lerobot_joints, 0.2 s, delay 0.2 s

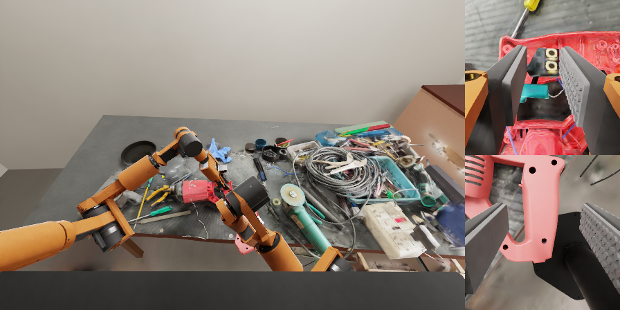R joints 126 -112 -128 -91 -16 134 87, 298 -75 85, 18 -27 -95, -83 -56 0, 54. L joints -126 -95 142 -81 -35 85 29, 526 27 68, 8 -38 -92, -99 -10 -4, 25. Torso joints 235. Base. Camera 56 -2 751, 69 0 -73, 0 -100 0
{"right_j1.pos": 126.1, "right_j2.pos": -112.1, "right_j3.pos": -127.8, "right_j4.pos": -91.2, "right_j5.pos": -16.4, "right_j6.pos": 133.6, "right_j7.pos": 87.1, "right_grip.pos": 74, "left_j1.pos": -125.7, "left_j2.pos": -94.6, "left_j3.pos": 142.2, "left_j4.pos": -80.7, "left_j5.pos": -35.0, "left_j6.pos": 84.8, "left_j7.pos": 28.8, "left_grip.pos": 34, "t1.pos": 234.9, "forward.pos": 0.0, "left.pos": 0.0, "turn_left.pos": 0.0}

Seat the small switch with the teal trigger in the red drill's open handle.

{"right_j1.pos": 126.1, "right_j2.pos": -112.1, "right_j3.pos": -127.8, "right_j4.pos": -91.2, "right_j5.pos": -16.4, "right_j6.pos": 133.6, "right_j7.pos": 87.1, "right_grip.pos": 75, "left_j1.pos": -125.7, "left_j2.pos": -94.7, "left_j3.pos": 142.2, "left_j4.pos": -79.8, "left_j5.pos": -34.8, "left_j6.pos": 84.1, "left_j7.pos": 29.0, "left_grip.pos": 26, "t1.pos": 234.9, "forward.pos": 0.0, "left.pos": 0.0, "turn_left.pos": 0.0}
